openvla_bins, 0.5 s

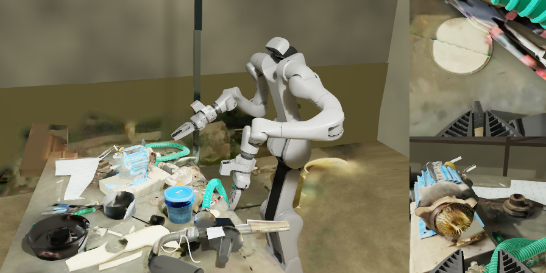R -149 -1 1963, -81 56 -15, -38 -32 87, 35. L 115 304 1657, -24 92 31, -12 -34 93, 10. Camera 870, 0 -94 -34

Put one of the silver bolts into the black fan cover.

128 128 128 128 128 128 77 117 115 120 128 128 128 0
